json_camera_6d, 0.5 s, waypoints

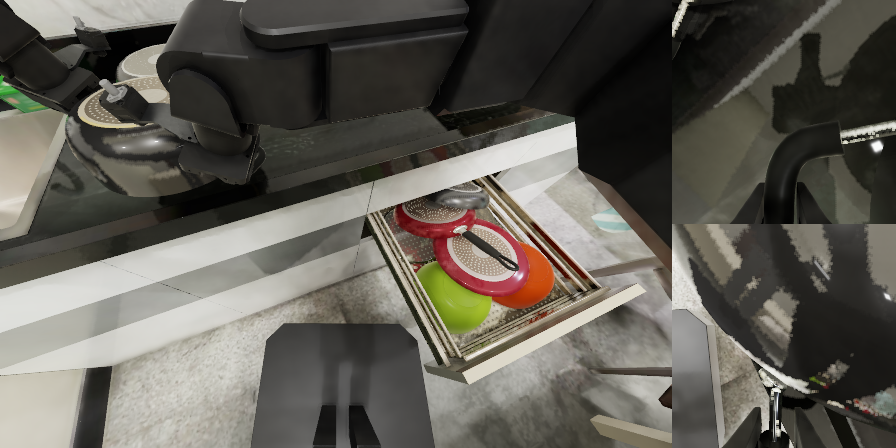R -158 -76 320, -36 29 89, 8 -94 34, 16. L -425 -188 396, -5 32 95, 93 36 -7, 15. Base. Camera 323, 0 -50 -87
{"right": {"position": [-0.158, -0.076, 0.320], "rotation": [-0.928, -0.199, -0.316, 0.084, -0.936, 0.341], "gripper": 0.016}, "left": {"position": [-0.425, -0.188, 0.396], "rotation": [0.360, -0.879, 0.312, 0.932, 0.356, -0.071], "gripper": 0.015}, "base": [0.000, 0.000, 0.000]}

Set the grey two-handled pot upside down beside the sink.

{"right": {"position": [-0.159, -0.075, 0.320], "rotation": [-0.927, -0.203, -0.315, 0.085, -0.933, 0.351], "gripper": 0.000}, "left": {"position": [-0.424, -0.187, 0.396], "rotation": [0.354, -0.882, 0.312, 0.934, 0.351, -0.068], "gripper": 0.000}, "base": [-0.006, 0.009, 0.049]}
